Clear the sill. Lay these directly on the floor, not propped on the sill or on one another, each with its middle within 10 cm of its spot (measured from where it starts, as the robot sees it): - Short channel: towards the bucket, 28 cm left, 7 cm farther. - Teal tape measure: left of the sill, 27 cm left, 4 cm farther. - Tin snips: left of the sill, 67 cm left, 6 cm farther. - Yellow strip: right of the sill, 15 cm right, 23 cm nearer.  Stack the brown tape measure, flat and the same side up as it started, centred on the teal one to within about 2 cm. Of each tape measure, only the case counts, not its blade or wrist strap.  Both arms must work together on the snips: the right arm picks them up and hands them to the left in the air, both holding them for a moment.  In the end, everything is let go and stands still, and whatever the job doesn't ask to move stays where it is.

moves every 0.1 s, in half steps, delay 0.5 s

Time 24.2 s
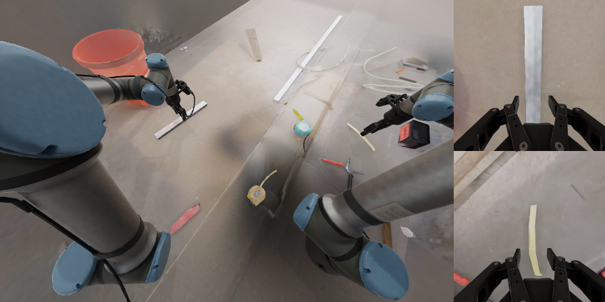C564 R681653347500600500596500527058 L425658380500600500571500430065

R386504341500556500500
R389516360500552500500
R401524387500544500500
R421526417500536500500
R449520452500522500500
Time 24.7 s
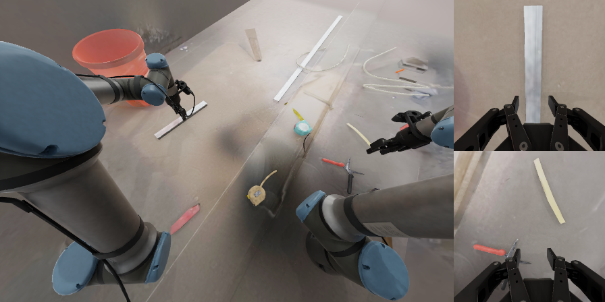C564 R665644312500600500599500489058 L425658380500600500571500430065

R477510479500510500500
R495504496
hold
hold
hold
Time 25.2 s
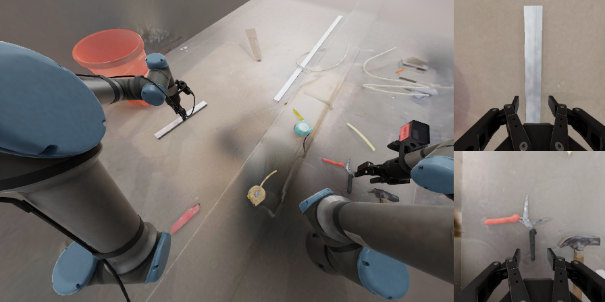C564 R643648285500600500589500455058 L425658380500600500571500430065

hold
R500512500
R501520503500496500500
R503528503
R503528503500494500500
R503530503
R501530503
R499530502
